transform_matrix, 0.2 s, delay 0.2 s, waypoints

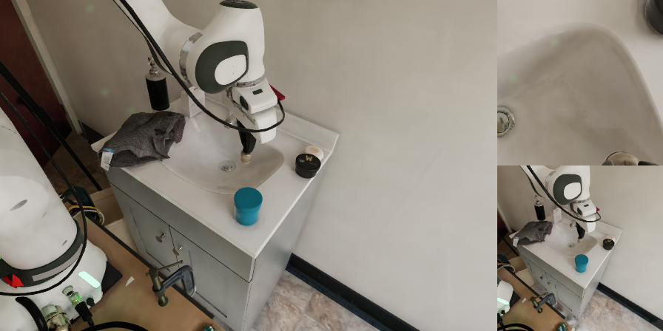R 450 -144 96, 11 -6 -99, -45 -89 1, 19. Camera -31 -419 548, 63 35 -69, 54 -84 7
matrix: 0.884 -0.454 0.110 0.450 -0.449 -0.891 -0.065 -0.144 0.128 0.008 -0.992 0.096; gripper: 0.019

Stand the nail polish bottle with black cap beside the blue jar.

matrix: 0.835 -0.538 0.117 0.354 -0.533 -0.843 -0.078 -0.146 0.140 0.003 -0.990 0.098; gripper: 0.000
